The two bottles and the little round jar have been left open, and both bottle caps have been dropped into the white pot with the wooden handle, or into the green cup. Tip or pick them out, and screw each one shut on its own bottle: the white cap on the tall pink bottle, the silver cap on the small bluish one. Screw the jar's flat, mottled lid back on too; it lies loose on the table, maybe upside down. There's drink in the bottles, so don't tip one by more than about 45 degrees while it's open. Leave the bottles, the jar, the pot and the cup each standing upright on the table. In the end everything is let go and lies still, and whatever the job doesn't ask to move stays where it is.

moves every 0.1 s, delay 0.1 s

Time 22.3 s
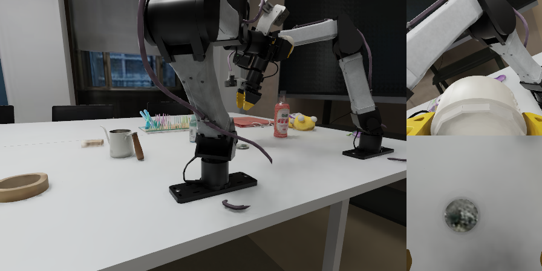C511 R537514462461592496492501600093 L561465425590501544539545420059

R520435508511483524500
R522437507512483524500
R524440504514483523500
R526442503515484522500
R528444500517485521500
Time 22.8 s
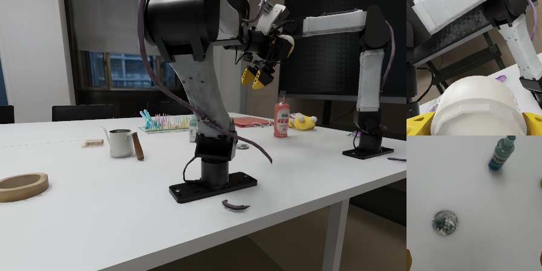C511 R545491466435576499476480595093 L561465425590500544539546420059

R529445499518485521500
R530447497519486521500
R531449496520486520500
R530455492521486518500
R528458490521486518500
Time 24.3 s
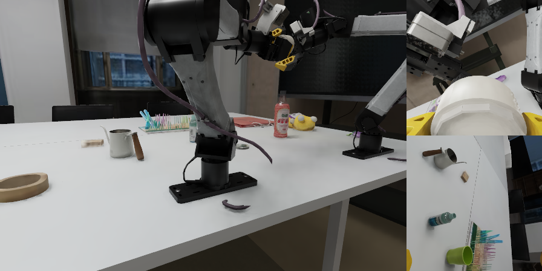C511 R560466454405529489469411535093 L561465425590500544539546420059

R513491471524483514500
R514491471524483515500
R515492472524484515500
R516494472524485515500
R516495472524485516500
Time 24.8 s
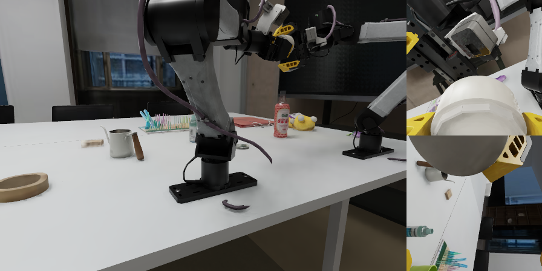C511 R563466445404517477481402504093 L561465425590500544539546420059

R517495473524485516500
R518497474523486516500
R517497475522487515500
R515496479517490512500
R513496483515492511500
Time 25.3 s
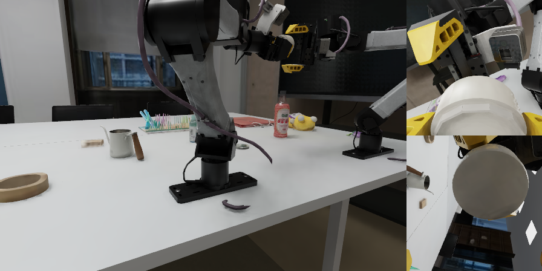C511 R567466437407508465500403477093 L561465425590500544539546420059

R512496485513493510500
R512497486512493509500
R512496486511494509500
R511495488510495508500
R511496489510495508500
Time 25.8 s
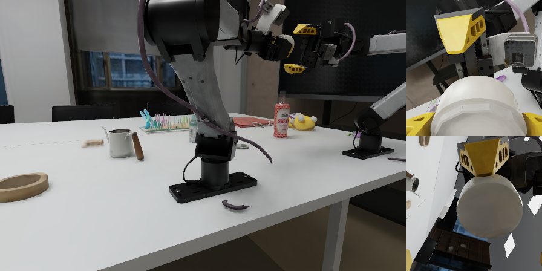C511 R569467434408505460509406467093 L561465425590500544539546420059

R510496489510495509500
R509496491508496507500
R508495493505497505500
R507494495504498504500
R507495495503498503500
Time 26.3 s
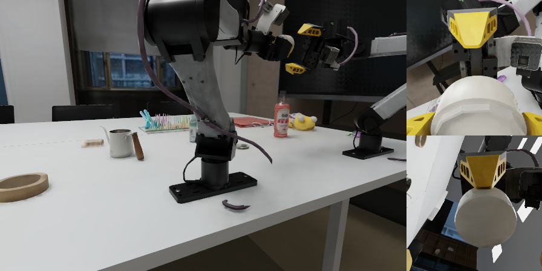C511 R570467432410503457516409461093 L561465425590500544539546420059

R506495496503499503500
R506495496503499503500
R506495496503499503500
R506495496502499503500
R506494496502499503500
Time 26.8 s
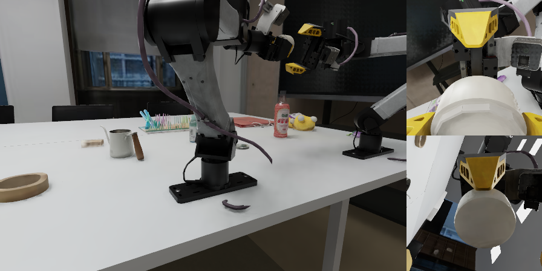C511 R570467432410503457516409461093 L561465425590500544539546420059

R506495496502499503500
R506494496502499503500
R506494496502499503500
R506494496502499503500
R506494496502499503500
R506494496502499503500
R505495497502499502500
R503498498
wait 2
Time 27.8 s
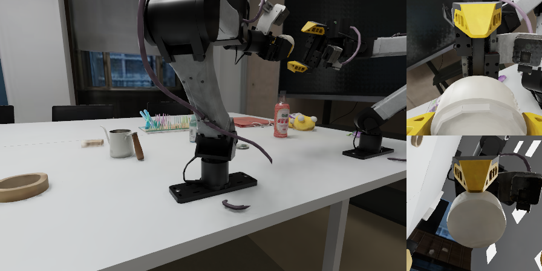C511 R572466431410501456519411459093 L561465425590500544539546420059

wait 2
R491499496
R483499493
R480497493
R478496500500504501500 L500500501
R485492503501505502500
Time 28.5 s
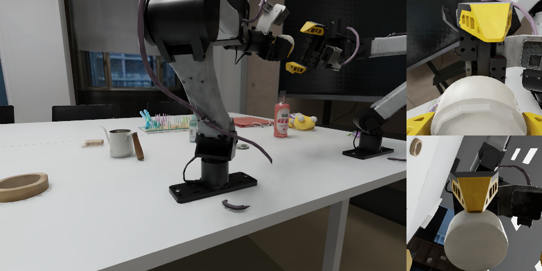C511 R568468426412502452519410460093 L561465425590500544539546420059

R488490503501505503500
R489488502501504503500
R489487501501504503500
R488487501501504503500
R489486501501504504500
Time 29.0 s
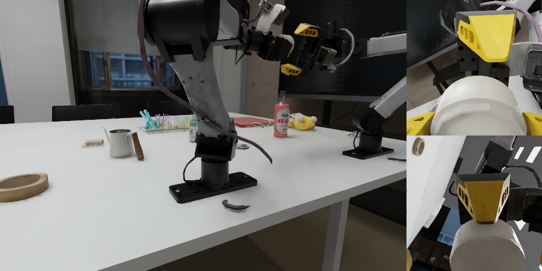C511 R564469425412504453517410460093 L561465425590500544539546420059

R489485501501504504500
R490486502501503504500
R493484503501503504500
R496485504501503504500
R497485504501503504500
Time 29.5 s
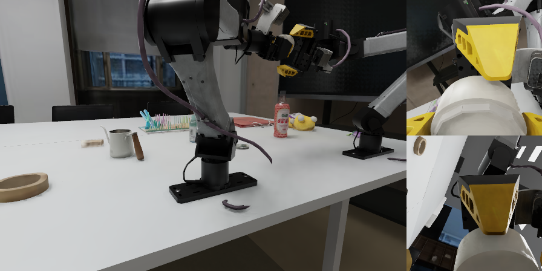C511 R561470424411504454516410460093 L561465425590500544539546420059

R497486503501502504500
R498485503501502504500
R498486503501502504500
R498486503501502504500
R498486503501502504500
R498486503501502503500
R498486503501502503500
R498488503500502503500
R498492503
